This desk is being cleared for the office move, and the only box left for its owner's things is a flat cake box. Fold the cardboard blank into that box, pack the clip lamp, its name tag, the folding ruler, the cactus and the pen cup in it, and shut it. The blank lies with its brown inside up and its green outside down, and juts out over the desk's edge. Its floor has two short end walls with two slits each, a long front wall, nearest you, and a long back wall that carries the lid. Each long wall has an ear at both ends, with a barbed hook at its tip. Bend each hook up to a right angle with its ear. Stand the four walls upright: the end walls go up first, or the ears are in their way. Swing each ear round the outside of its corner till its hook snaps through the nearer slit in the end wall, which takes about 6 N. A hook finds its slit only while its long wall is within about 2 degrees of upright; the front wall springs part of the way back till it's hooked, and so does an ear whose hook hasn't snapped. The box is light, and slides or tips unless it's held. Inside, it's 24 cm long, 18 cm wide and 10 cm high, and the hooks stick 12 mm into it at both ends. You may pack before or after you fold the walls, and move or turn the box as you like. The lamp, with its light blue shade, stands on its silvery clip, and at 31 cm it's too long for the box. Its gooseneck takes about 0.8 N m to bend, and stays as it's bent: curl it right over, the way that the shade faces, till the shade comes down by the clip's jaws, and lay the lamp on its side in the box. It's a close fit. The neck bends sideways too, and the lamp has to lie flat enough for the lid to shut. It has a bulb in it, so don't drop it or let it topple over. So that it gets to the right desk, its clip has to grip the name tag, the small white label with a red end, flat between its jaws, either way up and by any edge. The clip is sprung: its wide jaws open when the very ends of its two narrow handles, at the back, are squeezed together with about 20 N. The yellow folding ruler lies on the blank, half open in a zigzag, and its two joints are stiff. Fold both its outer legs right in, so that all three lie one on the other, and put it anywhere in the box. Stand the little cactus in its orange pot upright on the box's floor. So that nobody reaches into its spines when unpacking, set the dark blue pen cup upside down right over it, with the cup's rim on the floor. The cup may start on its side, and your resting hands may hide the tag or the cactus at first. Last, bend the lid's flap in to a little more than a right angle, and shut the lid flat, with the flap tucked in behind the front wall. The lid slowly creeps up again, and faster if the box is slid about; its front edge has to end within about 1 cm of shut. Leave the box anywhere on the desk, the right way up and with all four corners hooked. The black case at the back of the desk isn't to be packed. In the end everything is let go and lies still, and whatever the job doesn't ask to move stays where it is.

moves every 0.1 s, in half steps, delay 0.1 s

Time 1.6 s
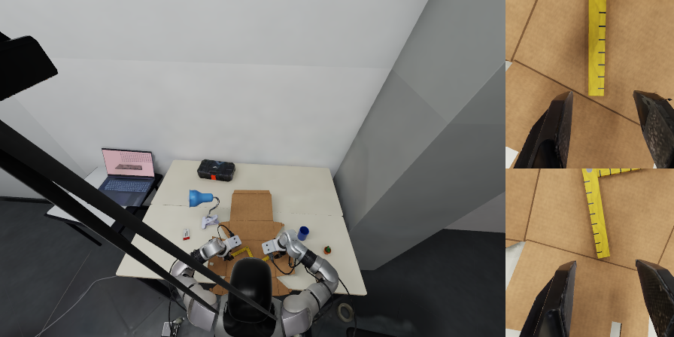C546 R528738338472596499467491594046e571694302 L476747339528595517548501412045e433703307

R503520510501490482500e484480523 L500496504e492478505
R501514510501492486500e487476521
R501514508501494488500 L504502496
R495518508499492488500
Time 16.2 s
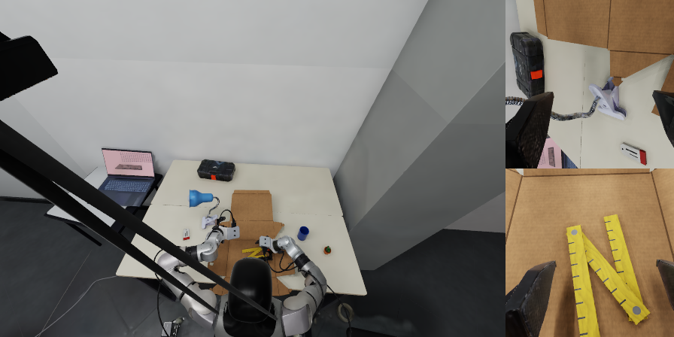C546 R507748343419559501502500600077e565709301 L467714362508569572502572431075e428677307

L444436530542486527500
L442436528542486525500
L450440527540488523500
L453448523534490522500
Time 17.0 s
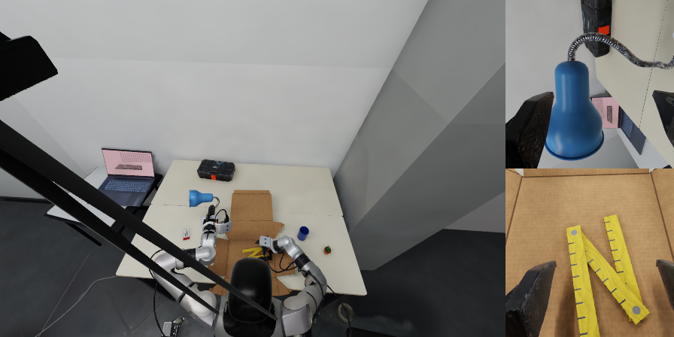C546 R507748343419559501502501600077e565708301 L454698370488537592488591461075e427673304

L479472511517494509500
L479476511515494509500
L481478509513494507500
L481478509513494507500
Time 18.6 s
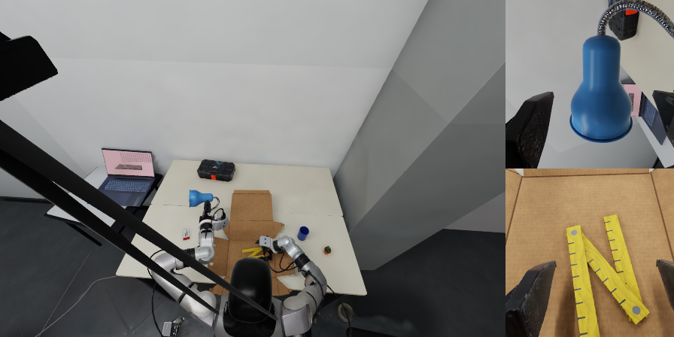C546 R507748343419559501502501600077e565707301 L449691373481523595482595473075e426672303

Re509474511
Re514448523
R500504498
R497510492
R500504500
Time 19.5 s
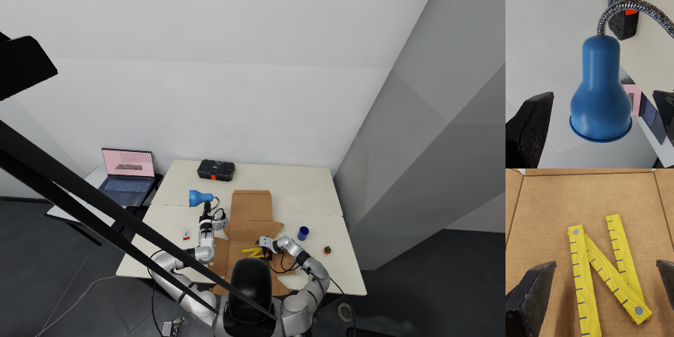C546 R507748343419559501501501600077e566703303 L449691373481523595482595473075e426672303

hold
hold
hold
R494514500500492500505 L494508526
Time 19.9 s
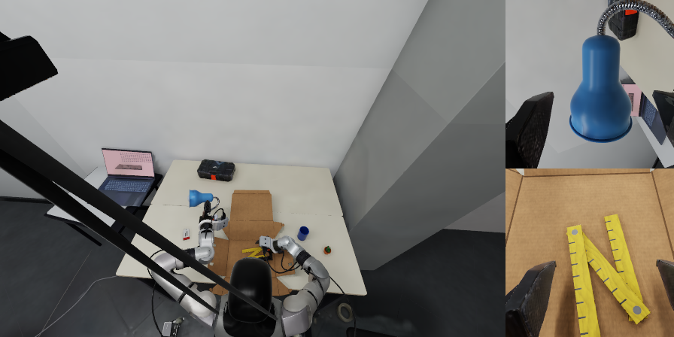C546 R507748343419559501502501600077e566703304 L449691373481523595482595473075e427673303

R490530499500484500505 L489516551500498500500
R492528499500484500500 L491512547
R498528498500486498500 L493504545
R500524498500488498500 L493502541
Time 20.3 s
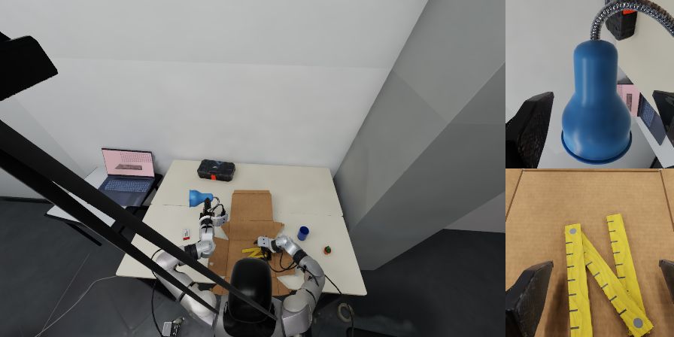C546 R506751344419558497496501600082e562705305 L447694379480525595482594472075e428674305

R496522496500490498500 L497504538
R502520496500494498500 L496502532
R502518494 L498500528
R500518494 L498500526
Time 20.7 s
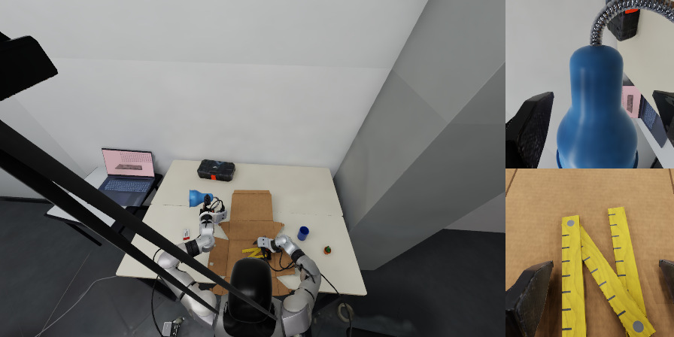C546 R505754345419558494493500600082e559706307 L445696385479524595482594472075e429675307

R499516492 L501498520
R499512490 L501496518
R501510490 L503494518
R499508490 L501496518
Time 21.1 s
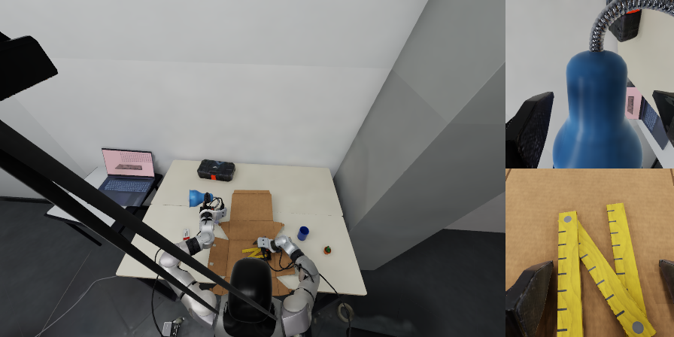C546 R505756345419558494492499600082e558707307 L445697389479524595482594472075e430676309

R499506492 L501496518
R499506490 L501496516
R499506492 L503494510
R500504494 L504494504
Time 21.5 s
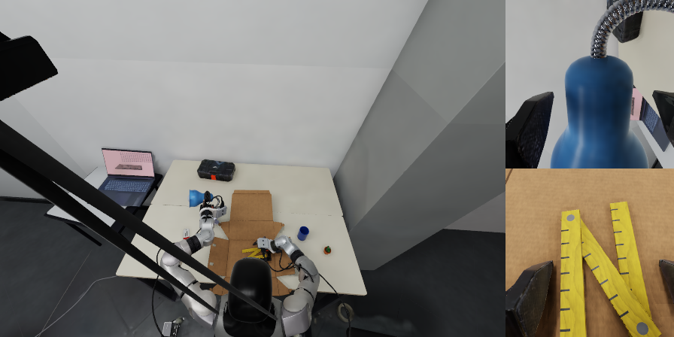C546 R505756344419558493492500600082e558707307 L444698391479524595482594472075e431677309

L506494502
L504494502
L506494502
L504494502
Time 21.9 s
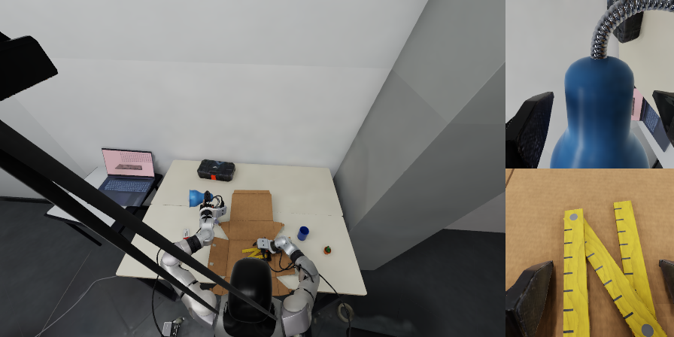C546 R505756344419558492491500600082e558707307 L444698391480524595482594472075e431677310

L504494502
L502494502
L502496500
hold
R502500502500500500460 L502498500500498500460
R502500502500500500460 L500498500500498500460
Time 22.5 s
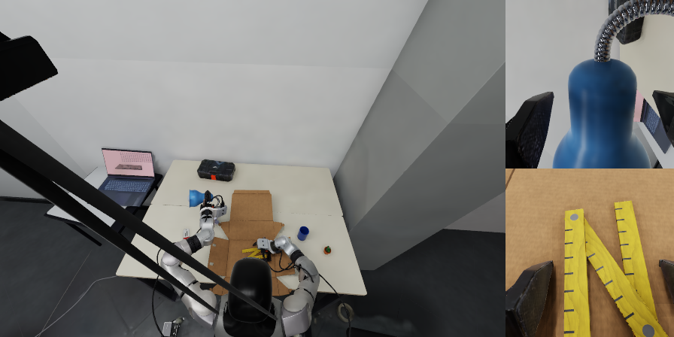C546 R505756343419558492491501600069e558707307 L445697391480523595482595473062e431677310

R502500502500500500460 L498500500500498500460
R500500500500500500460 L496500500500500500460
R498500500500500500462 L496502500500500500460
R498500500500500500478 L496502500500500500460
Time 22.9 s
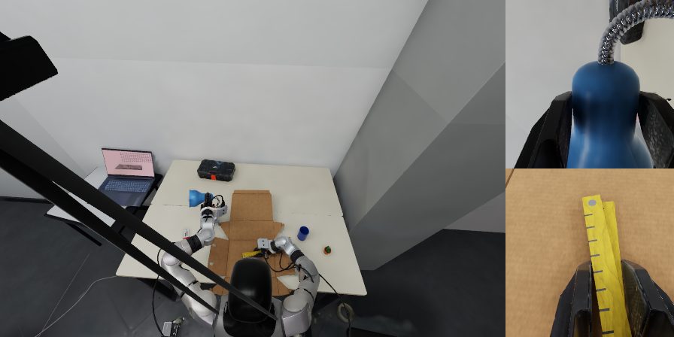C546 R505756344419558492491500600019e558707307 L445697391480523595482595473045e431677310

R498500500500500500485
R500500500500500500485
R500500500500500500485
hold
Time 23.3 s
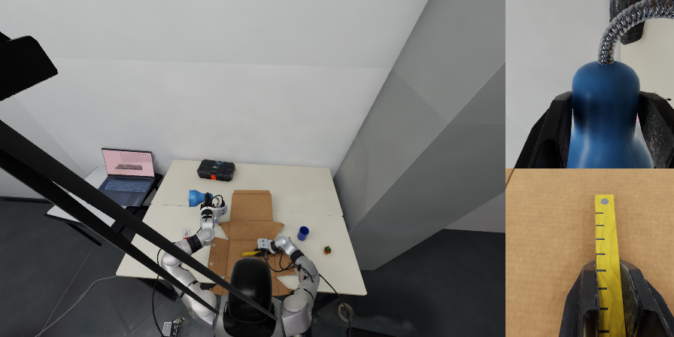C546 R505756344419558492491500600016e560707306 L445697391480523595482595473045e431676310

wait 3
R500490500500516500490 L500478498
R500482502500532500490 L502456498
R502478502500542500490 L506428496500502500490
R498476504502544502490 L512408497504508502490
R496478504502532504490 L512422497506508504490
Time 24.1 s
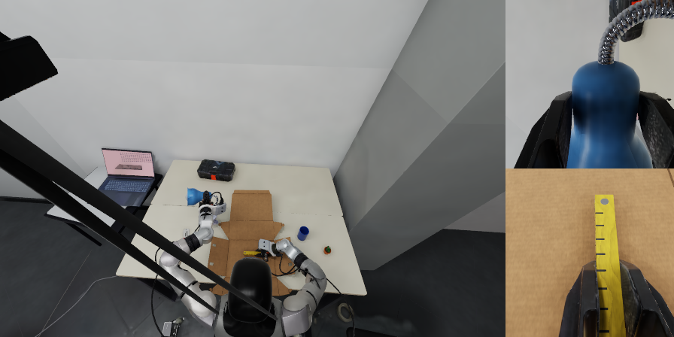C546 R507755343420560506508501600016e565706303 L444690391480526595484594471045e430673308

R500480504502534504490 L524434492504518504490
R505482508502540504490 L537438487504526502490
R510482505502548502490 L559442480504538502490
R509482507502548504490 L583458476504548502490
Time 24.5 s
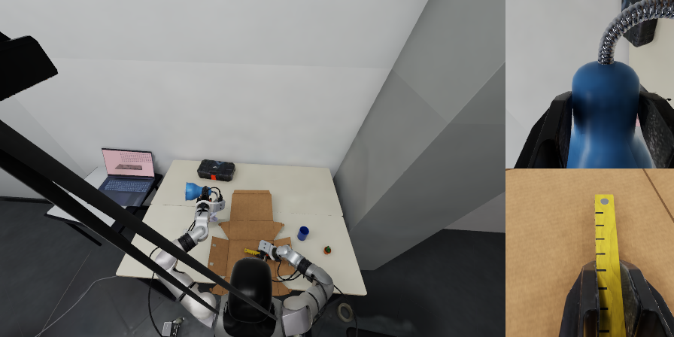C546 R508754342424560523530501595016e570705298 L447681389489526596481594473045e429669304

R510482505502548504490 L592472474504554502490
R513484507504548502490 L592476472506554500490
R515484507504550502490 L592476470508554497490
R516484505504550502490 L592480470506552498490
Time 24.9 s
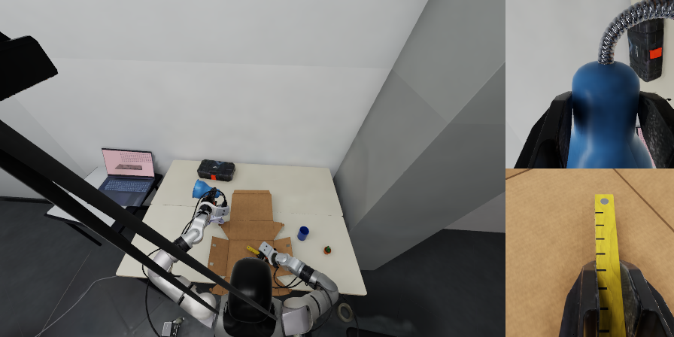C546 R510753342433560544555500583016e573706293 L459678385516526595473594479045e426668300

R520486505502550502490 L592482468504552498490
R522488504502548502490 L592482468504552498490
R522490502502548502490 L586484466504552498490
R522492500502548502490 L586486466504552498490
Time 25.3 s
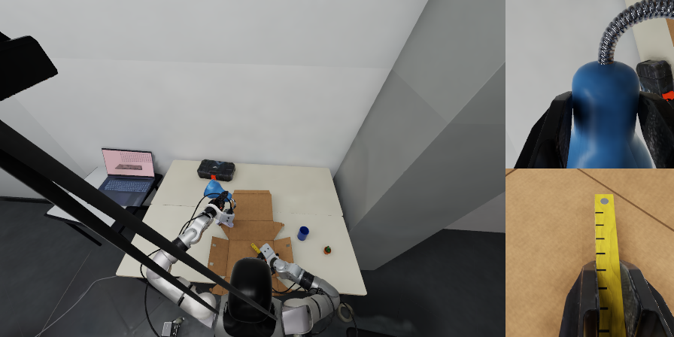C546 R513752342451560563579500561016e573709288 L475677379546525585468594489045e426669300

R524494500502548500490 L590488464504552496490
R528496500502548500490 L590490464504552496490e512514527
R530496498502548500490 L588490462504550496490e516516531
R532498498504550502490 L586488462504550496490
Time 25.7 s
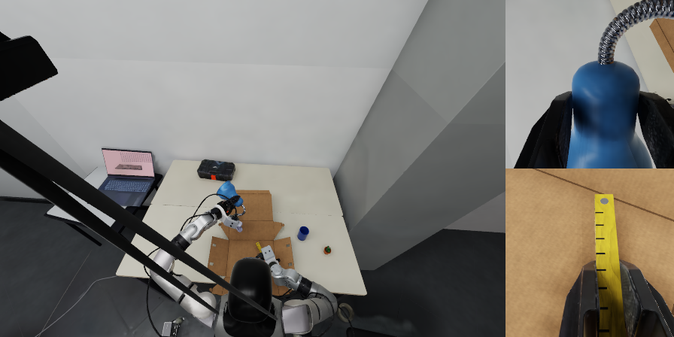C546 R517753341471561574593499537016e571714285 L490679373569526567467594497045e428670303

R532498498504550502490 L585482460506548496490
R534498498504548502490 L583490460504548496490
R526494500504532500490 L558490472504534496490
R524498498502532500490 L558490472504534496490
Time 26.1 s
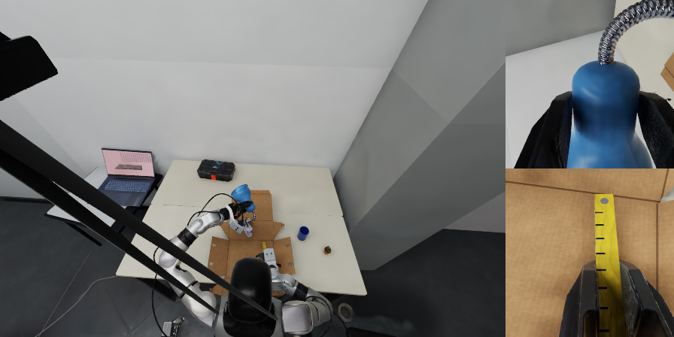C546 R521753340489560579599499514016e567719282 L502680367583526549467594506045e432672309

R526502496502538500490 L564490470504536494490
R520504497502532500490 L558488472502532494490
R518510499502518498490 L560486468502534494490
R512518499502506498490 L562484472504536494490
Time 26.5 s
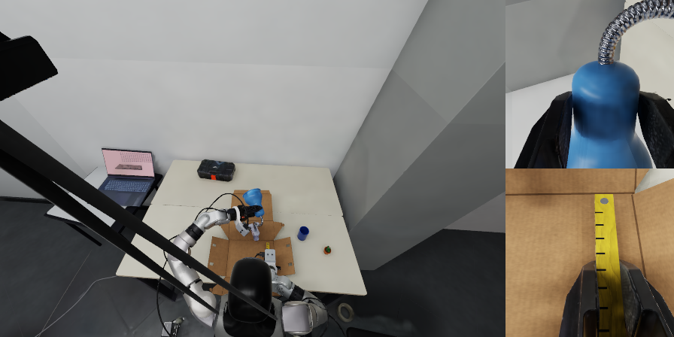C546 R524754340504560580600499496016e564722280 L511682363591527532468594512045e438673315

R506516496 L556482472504532494490
R500510494 L529478480504518494490
R498502494 L504474498504502494490
R498500496500500502514 L508474493504504494490
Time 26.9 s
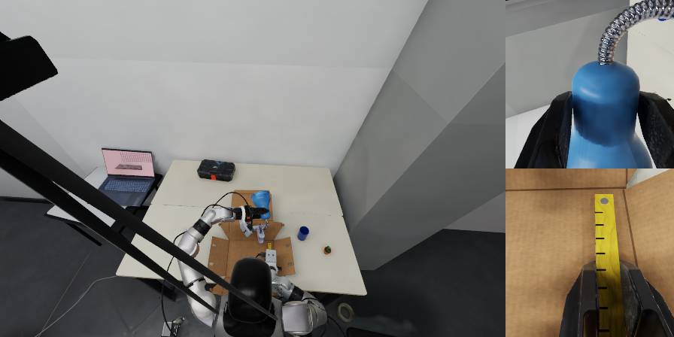C546 R525756340505559580600498495016e564722279 L518683360594526520470594516045e443674318

R498500496500500502513 L509476491502504494490
R498500494500500502511 L509476491502504494490
R498500496 L509474491502504494490
R496498498 L510478493502502494490
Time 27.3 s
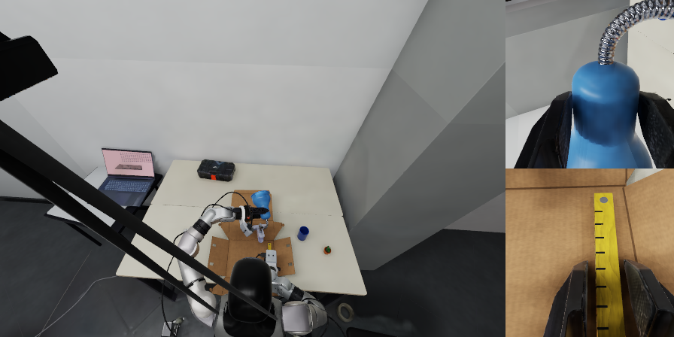C546 R525756340505560580600498495028e564722279 L518682360595526519471594517045e443674318

L506486496
L502494498
L500496500
R502470500
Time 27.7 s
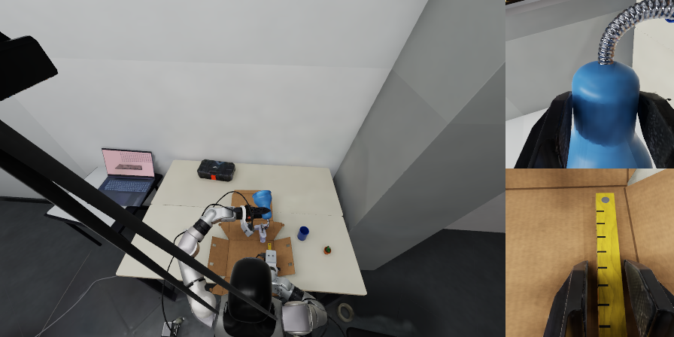C546 R524756340505559580600499495028e564722279 L519680359595524519473595517045e443673318

R506440500
R508436499
R506440504510490501527
R505442508520478505527
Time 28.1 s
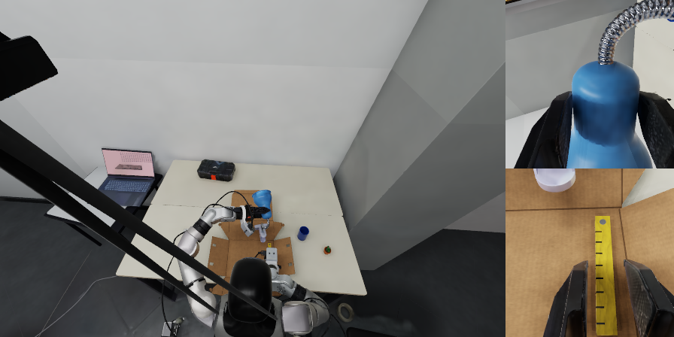C546 R525748340504558581600499496033e566720281 L519680359595524519473595517045e443673318

R503438516528468506516
R497434520533466510500
R496440522533466510500
R496444522535466510500
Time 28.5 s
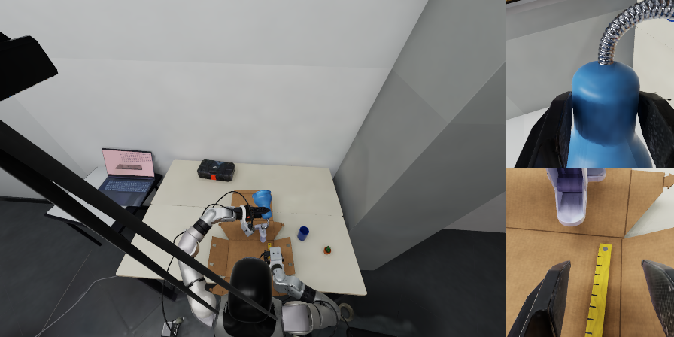C546 R525738342484544588599502517055e574713278 L519680359595524519473595517045e443673318

R496446524535466510500
R500448524535466510500
R502448524535466510500
R504448524535466508500
